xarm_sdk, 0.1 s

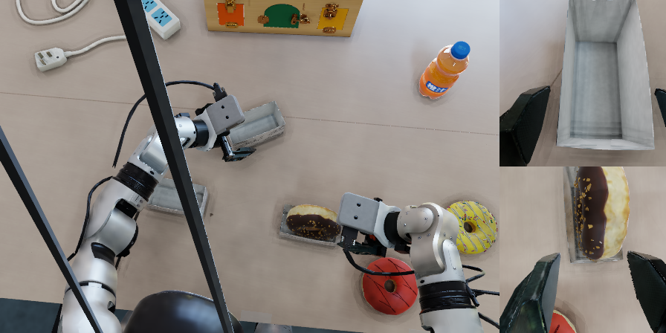R 273 -167 95, -1 56 -83, 100 -3 -3, 51. L 417 51 40, 46 -62 -64, -80 -60 0, 81. Camera 94 -48 917, 28 7 -96, 25 -97 0
right.set_servo_cartesian([272.6, -167.4, 94.6, -177.7, -34.3, 87.1])
right.set_gripper_position(528)
left.set_servo_cartesian([417.0, 51.1, 39.8, 179.7, -50.4, -52.8])
left.set_gripper_position(837)

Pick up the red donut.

right.set_servo_cartesian([270.1, -183.9, 88.9, -175.1, -31.6, 82.7])
right.set_gripper_position(513)
left.set_servo_cartesian([418.3, 52.5, 39.3, 180.5, -50.1, -53.3])
left.set_gripper_position(523)
